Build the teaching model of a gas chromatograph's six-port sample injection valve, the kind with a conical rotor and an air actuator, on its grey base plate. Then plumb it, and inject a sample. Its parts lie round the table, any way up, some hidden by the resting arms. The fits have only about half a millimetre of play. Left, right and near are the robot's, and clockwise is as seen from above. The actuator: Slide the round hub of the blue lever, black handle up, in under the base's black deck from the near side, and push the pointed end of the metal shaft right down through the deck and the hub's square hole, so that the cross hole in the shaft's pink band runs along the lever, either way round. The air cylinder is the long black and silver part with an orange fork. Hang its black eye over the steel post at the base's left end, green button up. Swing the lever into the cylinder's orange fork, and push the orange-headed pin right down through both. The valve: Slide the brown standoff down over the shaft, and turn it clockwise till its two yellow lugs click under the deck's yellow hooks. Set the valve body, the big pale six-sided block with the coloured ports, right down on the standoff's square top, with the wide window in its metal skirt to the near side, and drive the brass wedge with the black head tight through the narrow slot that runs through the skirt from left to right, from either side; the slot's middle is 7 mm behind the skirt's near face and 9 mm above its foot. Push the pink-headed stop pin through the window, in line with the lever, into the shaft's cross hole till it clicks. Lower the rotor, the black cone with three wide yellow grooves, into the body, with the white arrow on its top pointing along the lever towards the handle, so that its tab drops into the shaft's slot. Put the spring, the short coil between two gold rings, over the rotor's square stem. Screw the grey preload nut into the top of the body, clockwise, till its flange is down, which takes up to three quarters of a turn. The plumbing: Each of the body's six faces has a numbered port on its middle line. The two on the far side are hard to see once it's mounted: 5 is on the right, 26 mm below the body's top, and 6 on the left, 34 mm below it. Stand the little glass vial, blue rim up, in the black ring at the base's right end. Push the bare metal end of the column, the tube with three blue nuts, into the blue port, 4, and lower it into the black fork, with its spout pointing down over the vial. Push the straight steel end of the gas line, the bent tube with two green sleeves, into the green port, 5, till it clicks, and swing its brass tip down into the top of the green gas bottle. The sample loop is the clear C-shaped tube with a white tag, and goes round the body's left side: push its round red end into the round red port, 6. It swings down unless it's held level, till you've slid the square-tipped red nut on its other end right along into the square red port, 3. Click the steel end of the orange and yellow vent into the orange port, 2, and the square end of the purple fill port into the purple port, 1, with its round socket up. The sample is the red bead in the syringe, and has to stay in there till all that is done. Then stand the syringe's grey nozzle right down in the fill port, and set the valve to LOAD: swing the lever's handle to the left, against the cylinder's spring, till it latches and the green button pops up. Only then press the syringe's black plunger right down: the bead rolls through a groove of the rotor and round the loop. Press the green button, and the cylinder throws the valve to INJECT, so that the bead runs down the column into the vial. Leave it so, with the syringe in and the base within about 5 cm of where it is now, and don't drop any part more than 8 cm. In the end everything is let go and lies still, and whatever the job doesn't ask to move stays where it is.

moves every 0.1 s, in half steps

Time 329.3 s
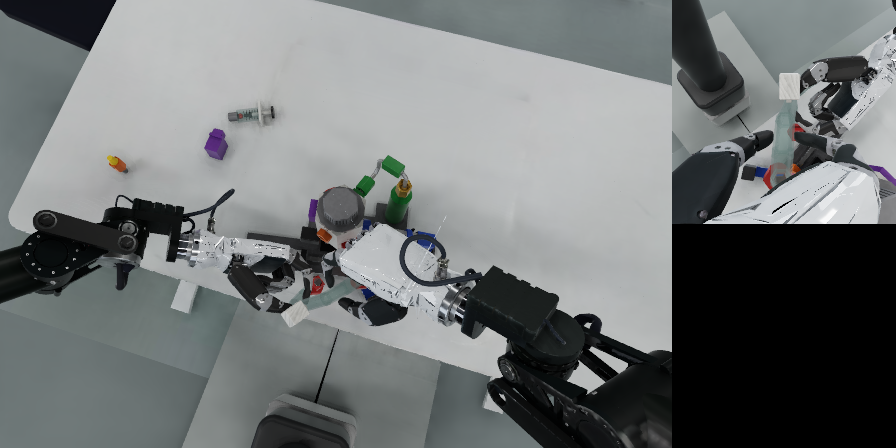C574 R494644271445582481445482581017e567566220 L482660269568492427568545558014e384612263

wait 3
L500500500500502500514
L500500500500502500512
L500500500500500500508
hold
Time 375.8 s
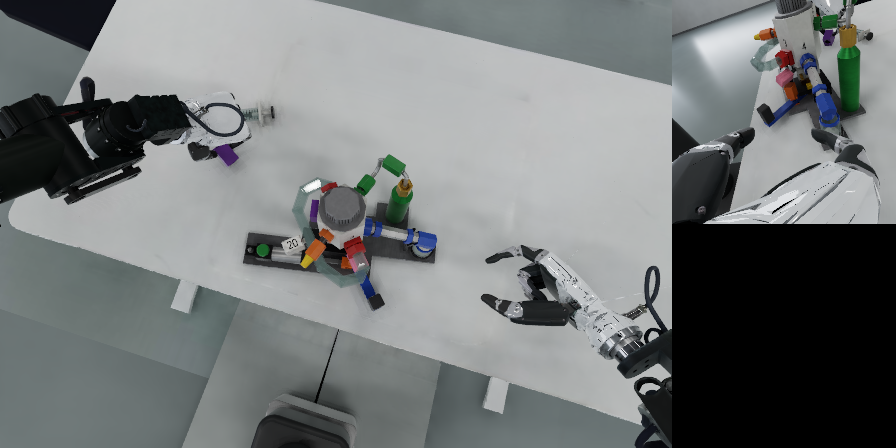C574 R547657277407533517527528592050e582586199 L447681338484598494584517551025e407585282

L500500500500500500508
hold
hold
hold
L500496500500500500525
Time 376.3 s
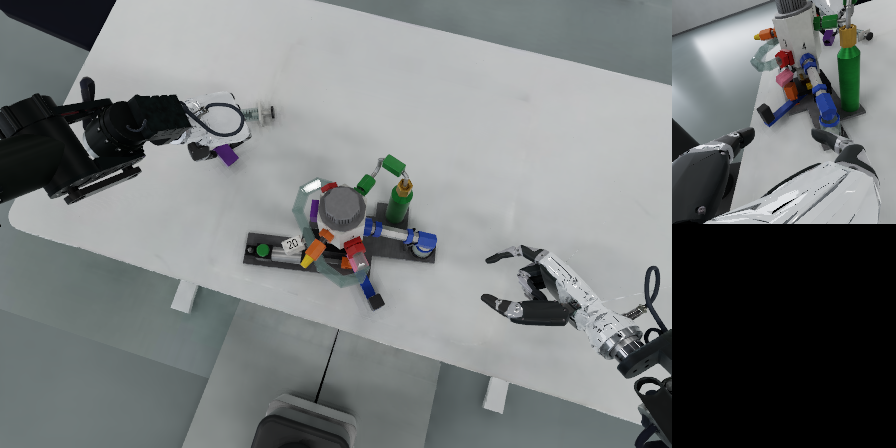C574 R547657277407533517527528592050e582586199 L447681338484598494584517551030e407585282

L500492500500500500525
L500492500500500500513
L499496503500500500505
L503480503
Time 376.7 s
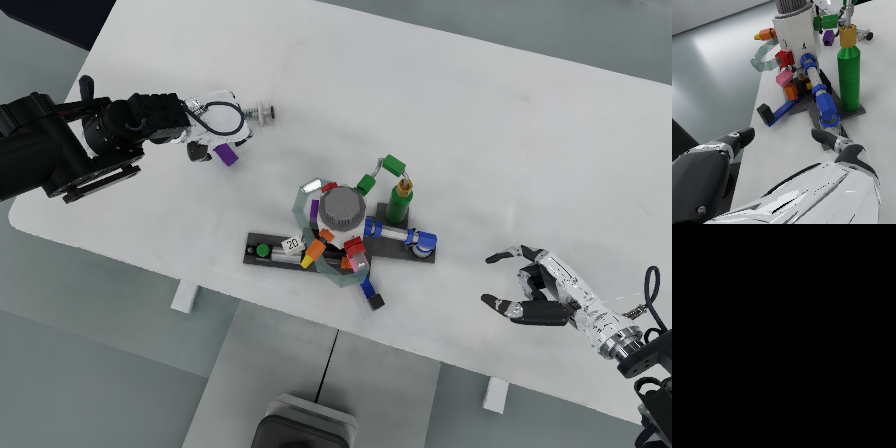C574 R547657277407533517527528592050e582586199 L447680338483598493584518551046e407584282

L508462504
L511448507
L511446509
L509464508
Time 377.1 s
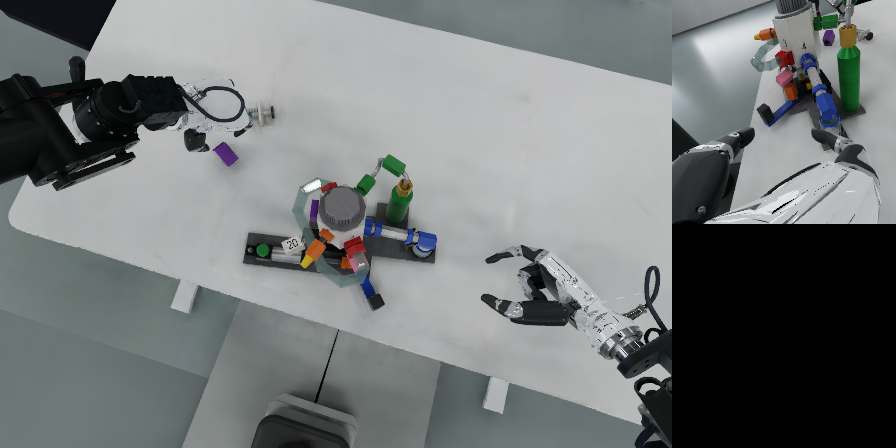C574 R547657277407533517527528592050e582586199 L448671339483598494584518551046e406579282

L506484504
hold
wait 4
L499490496510494499495
L497482492523488499495
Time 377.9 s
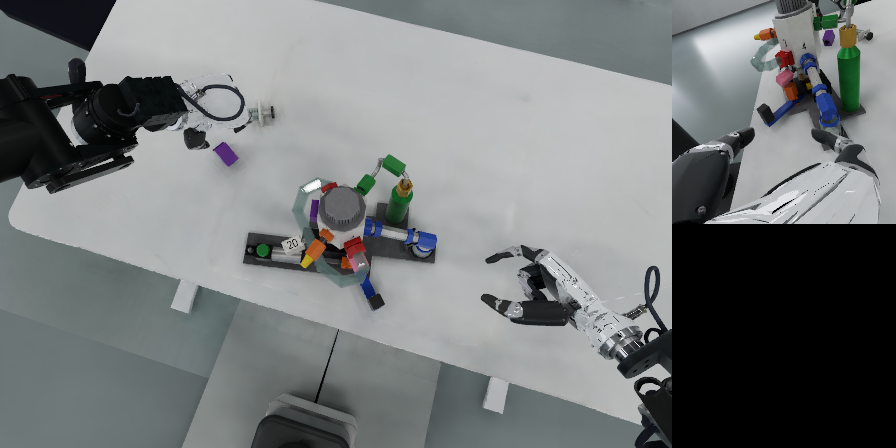C574 R547657277407533517527528592050e582586199 L449669339484599499582514555046e404577281

L496496489528484497494
L495516485530484496500
L494532483521488499500
L495534485513492500500
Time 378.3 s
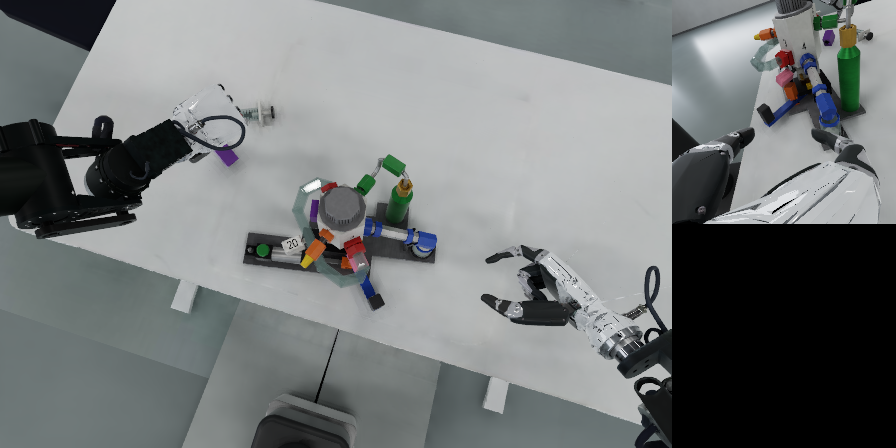C574 R547657277407533517527528592050e582586199 L448671338485598516576501565043e401578281

L499522492506498500500
L499514490
L499504496
hold
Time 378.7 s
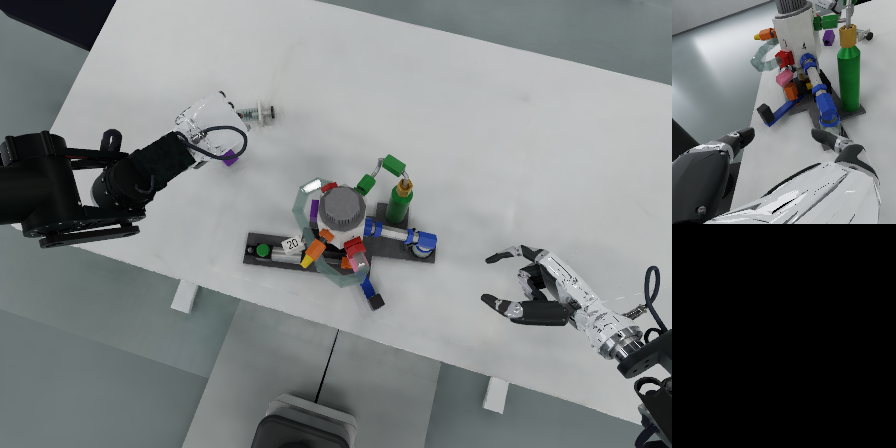C574 R547657277407533517527528592050e582586199 L448673337485597518576500565043e402580281

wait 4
L497518503
L496536506
L495540504
L496536501
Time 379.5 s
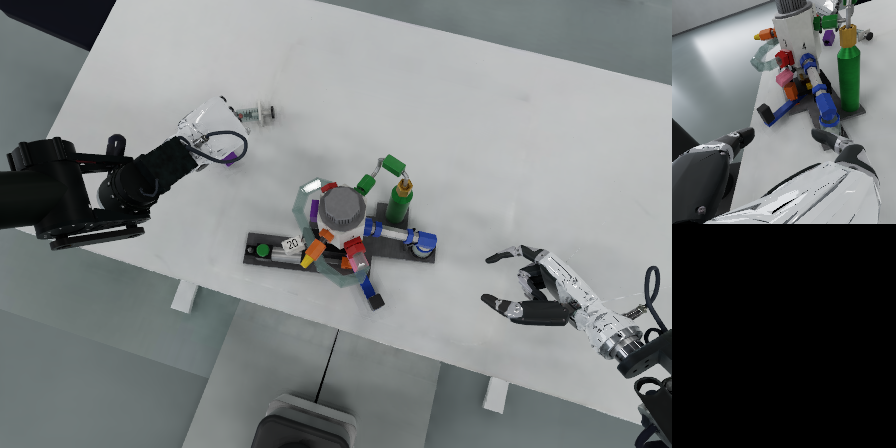C574 R547657277407533517527528592050e582586199 L447678338485597518576500565043e403584281

L498520501
L499510498
L500504500500500500486
L501506502500500500486
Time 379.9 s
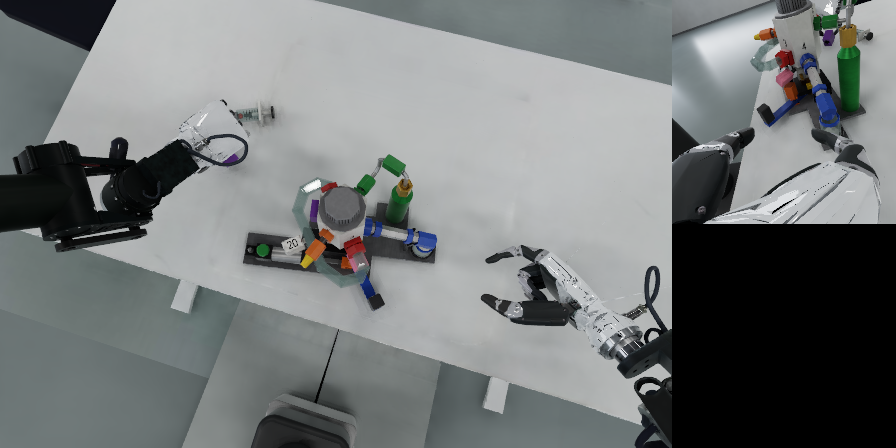C574 R547657277407533517527528592050e582586199 L447681338485597518576500565031e404586281

L501504502500500500470
L502502499500500500476
L502500499500500500483
L502500499500500500483
L502500499498500501483
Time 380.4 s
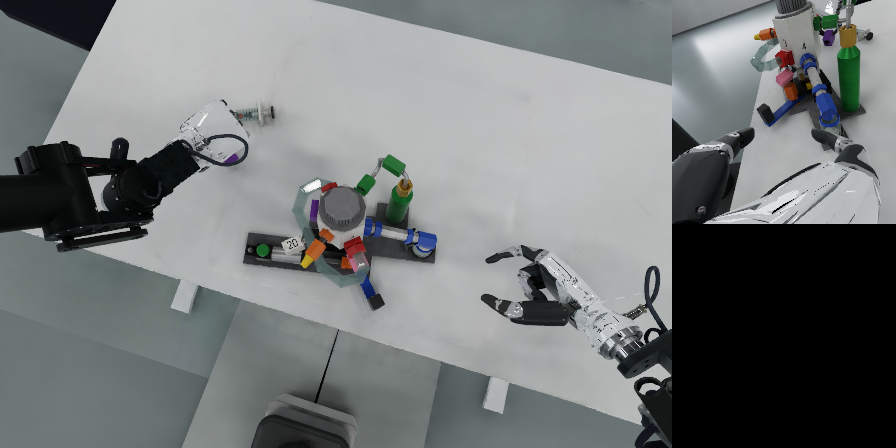C574 R547657277407533517527528592050e582586199 L447681338485597518576500565023e404586281

L502480499
L502462499
L500452506
L498454507
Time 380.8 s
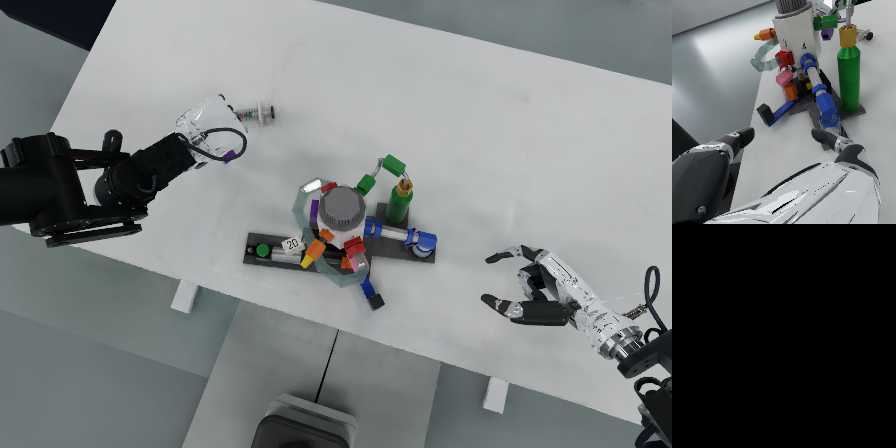C574 R547657277407533517527528592050e582586199 L447675337484597516576501565023e403582281

L499470504
L499486504
L499496504
L499496504
L499496503
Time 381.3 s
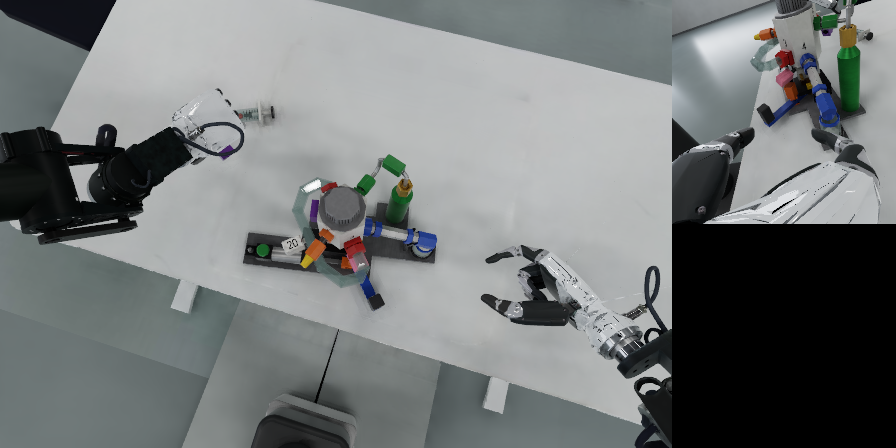C574 R547657277407533517527528592050e582586199 L447673338484597517576501565023e401579281

hold
hold
hold
L504488486494498487490
L507478470488494477490
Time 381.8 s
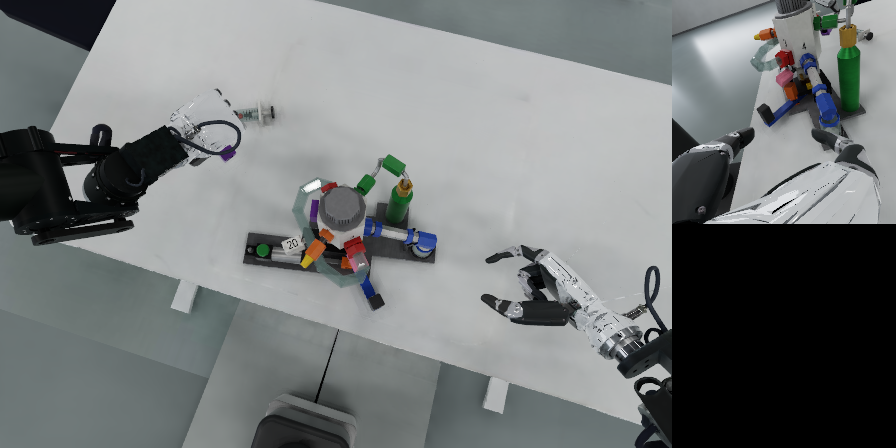C574 R547657277407533517527528592050e582586199 L448671336490599514575498566023e399578280

L508464453481488462490
L509454438475486449490
L509450432470484441490
L508452430464482436490
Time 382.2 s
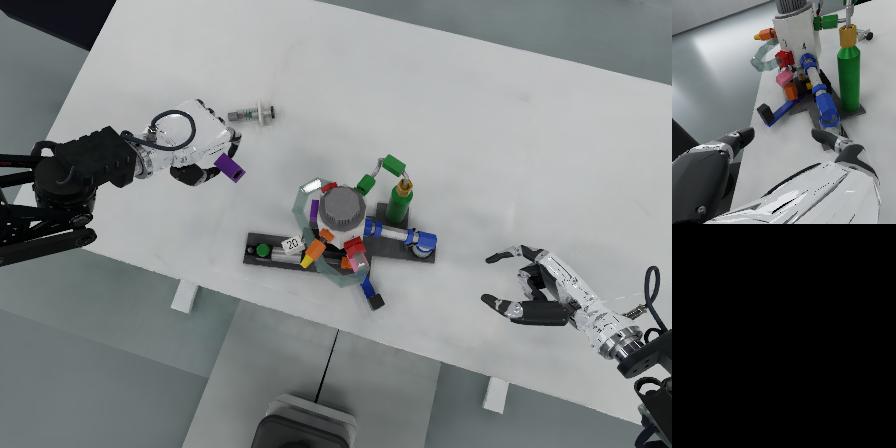C574 R547657277407533517527528592050e582586199 L452663324523597497567486573023e387575275

L511456433460480431490
L515464438460478429490
L517476444460480431490
L520484447461482433490
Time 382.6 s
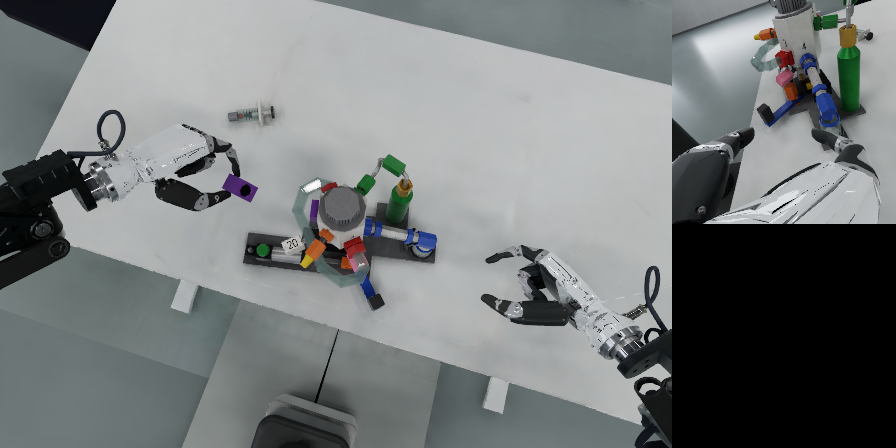C574 R547657277407533517527528592050e582586199 L459651311575562478543478587023e376580267

L525494454460480431490
L532500458458480430490
L538512462456484432490
L542518469459486434490e515622474
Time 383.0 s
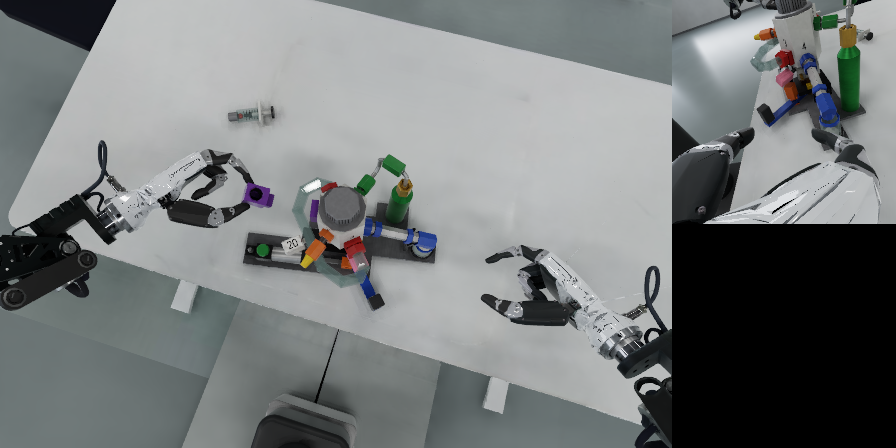C574 R547657277407533517527528592050e582586199 L465648306597516479523485596023e375592266

L541522476465488444490e517622463
L531538473466490454490
L539524479481494475490
L545524477489498491490
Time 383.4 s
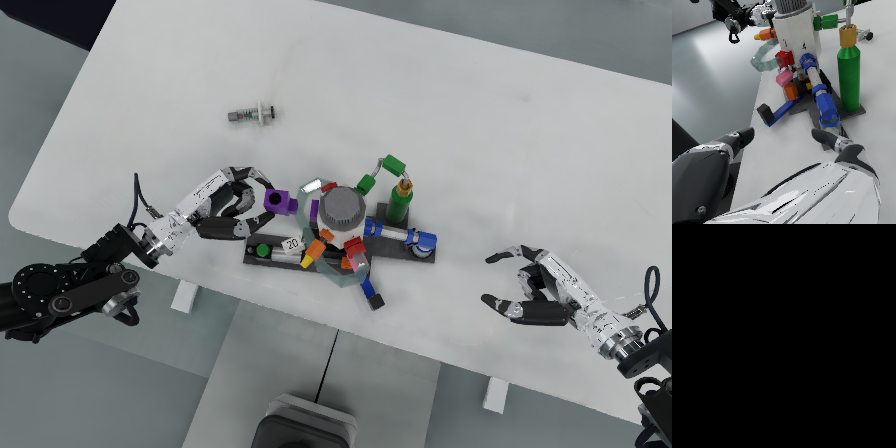C574 R547657277407533517527528592050e582586199 L474650303597480487513498599023e379614258

L530504490
L513500496e503514489
Le496510489
L500508494
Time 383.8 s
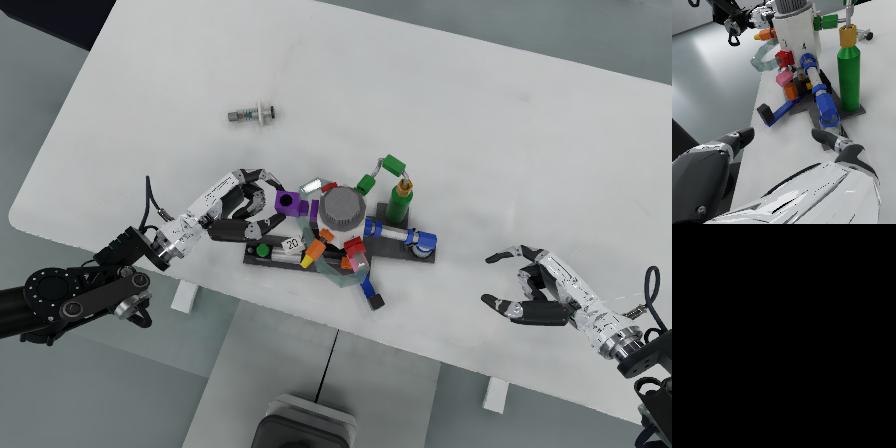C574 R547657277407533517527528592050e582586199 L477650302597479487513499599023e381616257

L501504496
L501502496
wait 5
L503500501
L506500500499498503490
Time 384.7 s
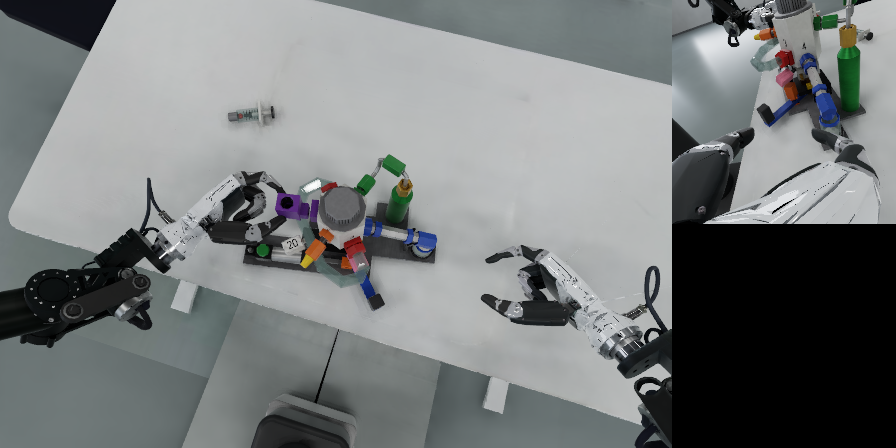C574 R547657277407533517527528592050e582586199 L477651302597479487513499599023e381617257

L506500500
L506498500e496516480
L504500501e496520476
L504512492
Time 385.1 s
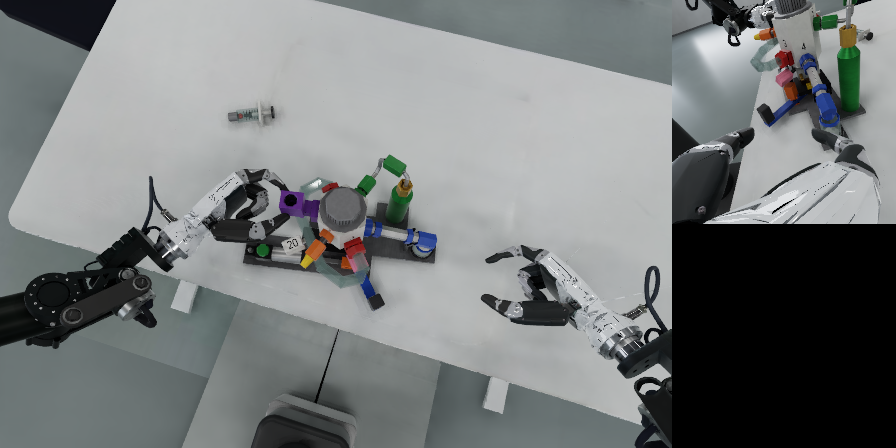C574 R547657277407533517527528592050e582586199 L478650302597480488512499599023e381619255

L506506494496500501490
L508500497
L506498500e501514485
L506498500e503516482
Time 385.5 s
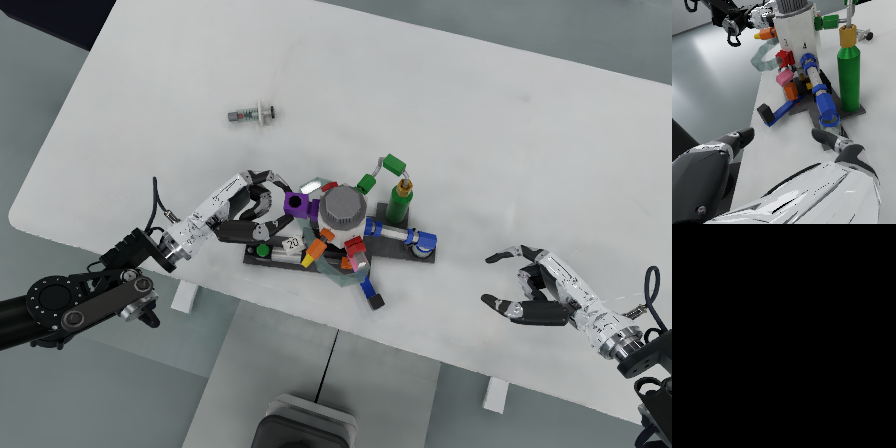C574 R547657277407533517527528592050e582586199 L480651302598481488512500599023e381620253

L507502496
L507500496
L508500497
L508500499
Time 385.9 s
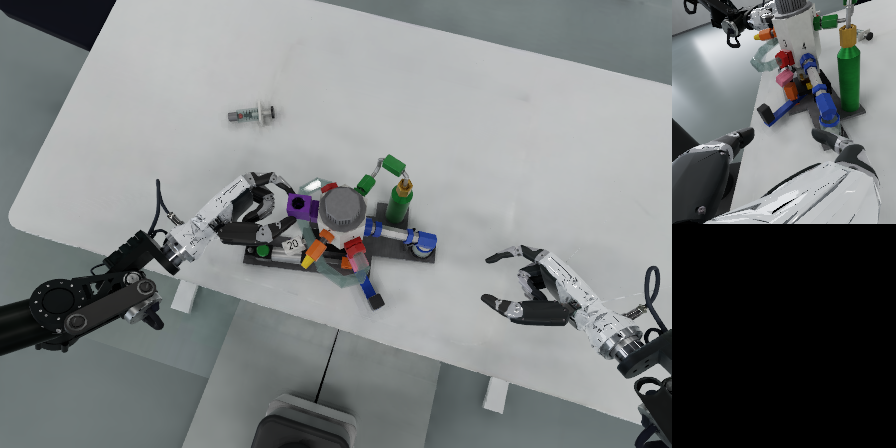C574 R547657277407533517527528592050e582586199 L481651302597480489512500599023e381622252

L508500499e504514486
L508500497e503516484
L500500500500500500490
hold
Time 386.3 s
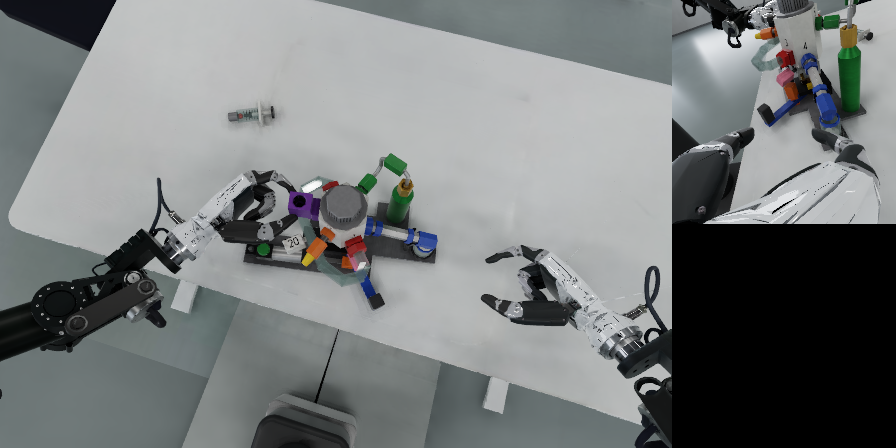C574 R547657277407533517527528592050e582586199 L481651302598481489511500599023e382623250

hold
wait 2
L500500500500500500514
L500500500500500500512
L502500499500500500507
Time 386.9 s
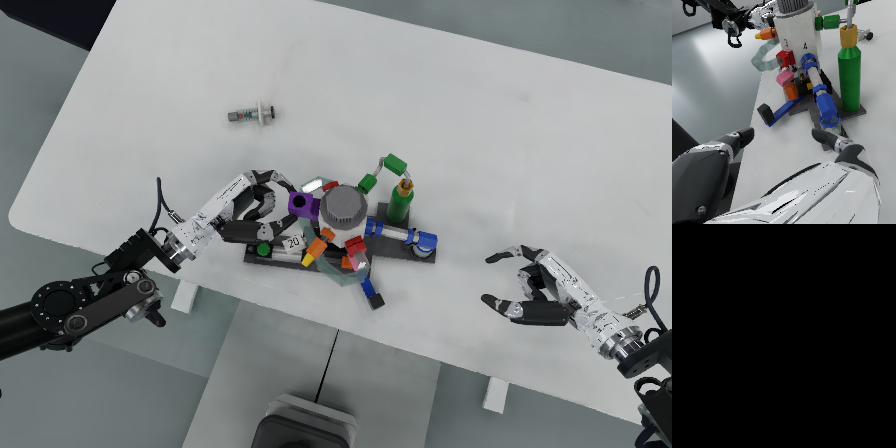C574 R547657277407533517527528592050e582586199 L481651302598481489511500599023e382623250

hold
hold
hold
L497500499499500498526
L494502500499500498526
